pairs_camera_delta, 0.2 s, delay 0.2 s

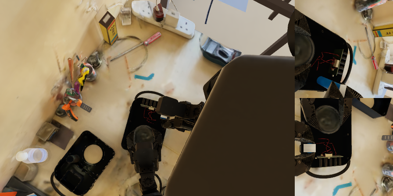R 57 63 901, -44 6 90, 25 -95 18, 19. L -14 117 943, -7 -61 79, 100 -10 2, 59. Camera 995, 0 -19 -98

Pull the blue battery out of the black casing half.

R: position x=+0 y=-4 z=-19 rotation rx=-0.1 ry=+0.0 rz=+0.1 grip=-19 | L: position x=+0 y=+2 z=+1 rotation rx=-0.6 ry=+0.0 rz=+0.0 grip=-1
